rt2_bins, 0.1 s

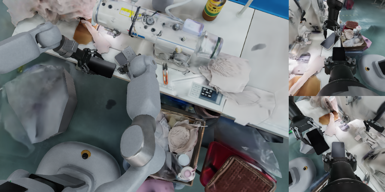R 673 -131 11, 23 34 -91, 82 -57 0, 83. L 610 -15 14, 0 -60 -80, -100 0 -1, 77. Camera 381 -317 1211, 14 5 -99, 33 -94 0

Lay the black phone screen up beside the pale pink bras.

0 128 128 128 129 130 128 150 128 128 128 128 129 128 12
